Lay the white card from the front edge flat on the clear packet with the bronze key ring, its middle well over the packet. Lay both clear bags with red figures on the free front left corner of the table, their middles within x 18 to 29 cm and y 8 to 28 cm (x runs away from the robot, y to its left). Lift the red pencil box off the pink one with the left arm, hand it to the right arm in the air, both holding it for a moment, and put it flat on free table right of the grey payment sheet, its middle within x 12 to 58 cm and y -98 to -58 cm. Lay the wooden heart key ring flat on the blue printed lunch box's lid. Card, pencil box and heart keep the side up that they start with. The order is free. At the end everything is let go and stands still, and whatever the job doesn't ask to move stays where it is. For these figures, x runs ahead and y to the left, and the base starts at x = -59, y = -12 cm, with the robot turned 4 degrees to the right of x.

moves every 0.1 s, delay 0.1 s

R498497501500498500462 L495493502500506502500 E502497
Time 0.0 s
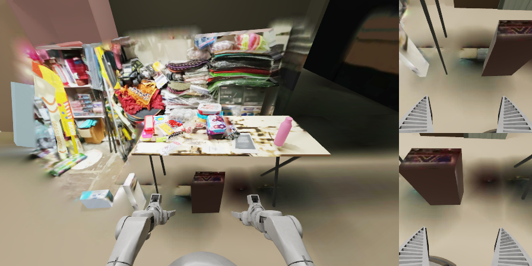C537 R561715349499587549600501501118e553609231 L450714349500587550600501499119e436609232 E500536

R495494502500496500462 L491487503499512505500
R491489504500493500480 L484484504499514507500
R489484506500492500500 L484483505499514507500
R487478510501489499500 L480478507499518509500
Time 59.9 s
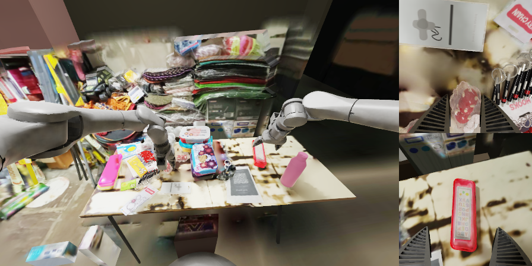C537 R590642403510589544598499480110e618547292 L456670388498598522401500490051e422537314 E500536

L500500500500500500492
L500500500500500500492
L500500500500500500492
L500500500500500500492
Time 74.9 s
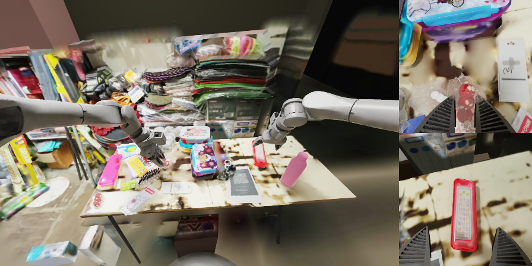C537 R590642403510589544598499480110e618547292 L447655379530595512496514401034e402526301 E500536

L449498461500522499500e473507473
L448504456499522500500
L448504456500523500500
L449502457500523500500
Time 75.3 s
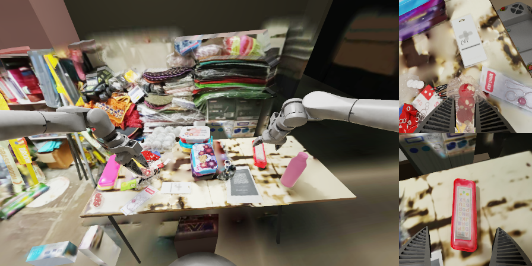C537 R590642403510589544598499480110e618547292 L424654362533594502461515409034e393529292 E500536

L448503456499523500500
L449503456499523500500
L456513461499521500500
L463524466499518500500
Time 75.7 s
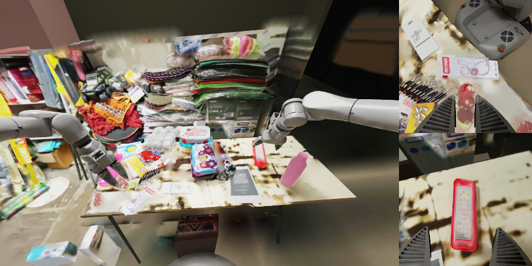C537 R590642403510589544598499480110e618547292 L404657347532595492435516425034e396535294 E500536

L481532478499510500500
L496535488498504500500
L501526494
L503518493e512517507
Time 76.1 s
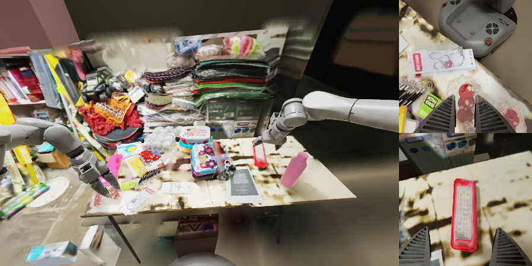C537 R590642403510589544598499480110e618547292 L402667345531595490431516429034e403544300 E500536

L502509496e502507500
L499507492
L498505492
L499502495e497496499
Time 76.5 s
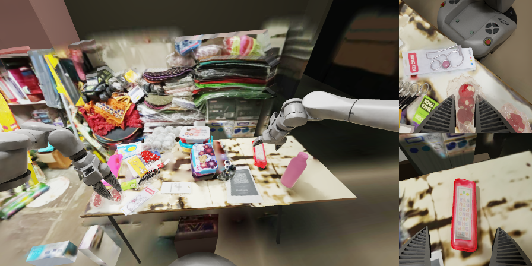C537 R590642403510589544598499480110e618547292 L402668344531595490431515429034e405547302 E500536

L500502496e496495498
L498504493e497496499
L500501498e497494500
Le497493500
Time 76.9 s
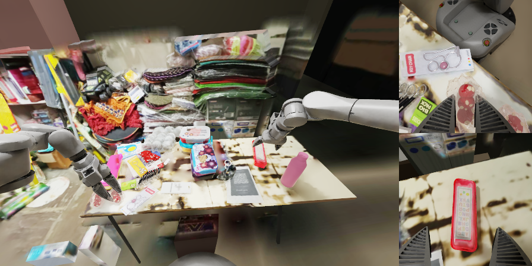C537 R590642403510589544598499480110e618547292 L401670342531594488430513430034e405548301 E500536

L501497506e497493500
L500499503e498494500
L498502496e498495500
L501501498e498494500
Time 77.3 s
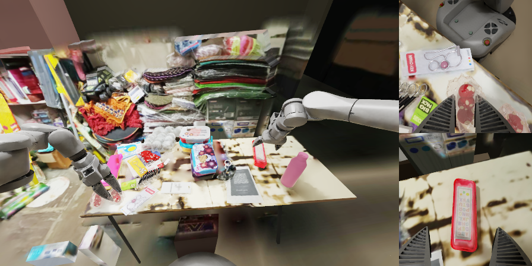C537 R590642403510589544598499480110e618547292 L402669343531594489431515429033e405548301 E500536

Le498493500
Le498493500
Le498493500
hold
L500500500500500500539
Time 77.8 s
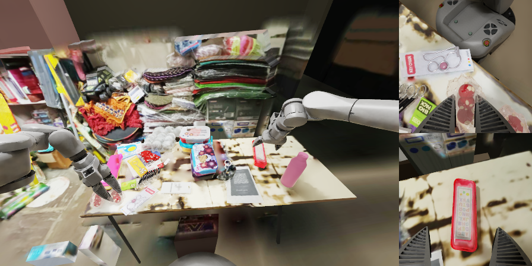C537 R590642403510589544598499480110e618547292 L402669343531594489431515429033e405548301 E500536

L500500500500500500539
L500500500500500500522
hold
hold
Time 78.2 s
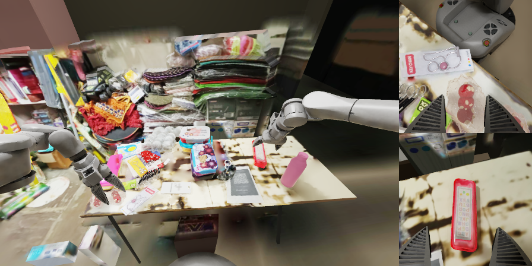C537 R590642403510589544598499480110e618547292 L402669343531594489431515429070e404547301 E500536

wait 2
L499490500
L499480501
L498461504
L496447504e463458466
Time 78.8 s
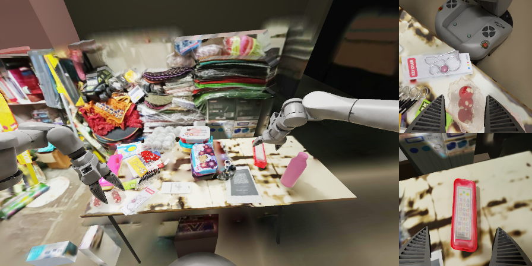C537 R590642403510589544598499480110e618547292 L402662342531594487430513430070e399542296 E500536

L495441505
L496441507
L497455507
L498468506
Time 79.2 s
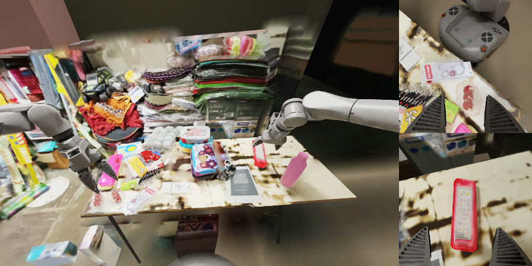C537 R590642403510589544598499480110e618547292 L400641343530594488430513430070e390530288 E500536

L500483505
L502489508
L502497504
L502498502
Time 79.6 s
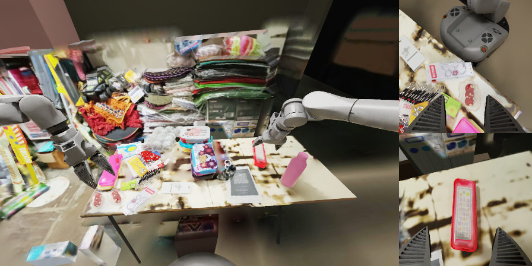C537 R590642403510589544598499480110e618547292 L400637343530595488430514430070e389526287 E500536

L502499502
L502499502
hold
hold
hold
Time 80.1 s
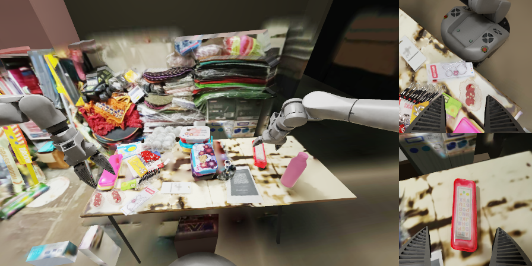C537 R590642403510589544598499480110e618547292 L400637344531594489430514430070e389526287 E500536

hold
hold
hold
hold
